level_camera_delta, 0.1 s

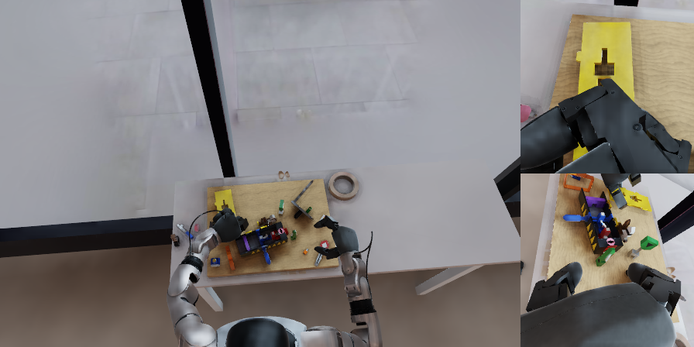R 150 1023 355, -76 59 28, -1 -43 90, 55, tips -14 43 129, -15 107 126, -47 34 57. L -138 1125 447, -15 84 52, 98 5 21, 59, tips 30 42 121, 33 111 127, 51 33 44. Camera 1173, -2 87 49, 100 2 0

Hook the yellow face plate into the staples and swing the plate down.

R500500500500500500505t500501500i500500500 L497490507504497498456i500500500
